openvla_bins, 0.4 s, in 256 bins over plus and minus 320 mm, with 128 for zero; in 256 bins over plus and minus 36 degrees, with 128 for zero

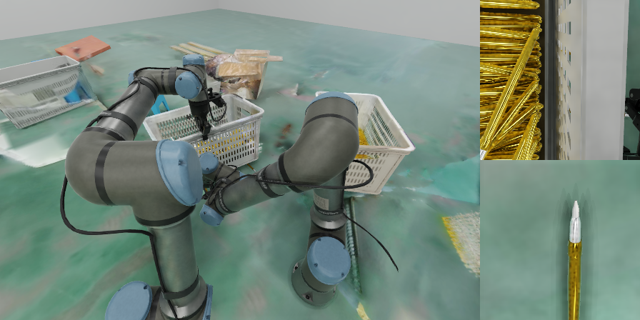R -158 138 996, -15 44 89, -91 28 -29, 58. L -155 -102 902, 4 78 63, 50 53 -69, 10. Camera 840, 0 -73 -68

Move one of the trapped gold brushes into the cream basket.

128 131 133 128 128 128 170 128 128 128 128 128 128 1
